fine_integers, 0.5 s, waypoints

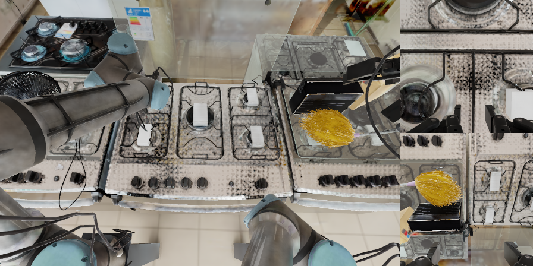R 371 -363 439, 50 -3 -87, 2 100 -3, 87. L 550 224 75, 0 0 -100, -100 1 0, 37. Camera 55 10 763, 48 -2 -88, 0 -100 2
37135,-36263,43928,111,26180,-399,8743,54974,22368,7509,22114,-22270,-18,3710

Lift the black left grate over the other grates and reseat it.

37135,-36263,43930,111,26179,-399,8744,54762,22444,2999,22115,-22271,-12,4
